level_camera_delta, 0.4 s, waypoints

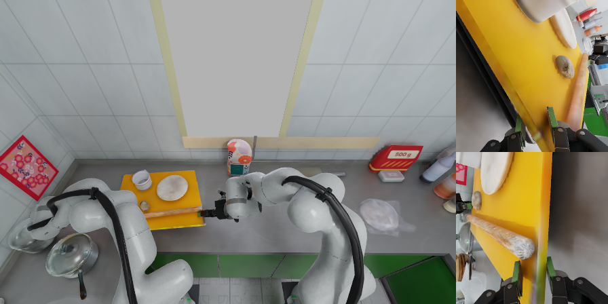R -143 1037 502, -86 51 10, 51 79 33, 35. L -602 1035 516, 86 46 23, 50 -82 -25, 34. Camera 1135, 0 73 68, 100 0 0

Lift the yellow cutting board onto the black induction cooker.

R475512506502500502465 L482513501502501499467
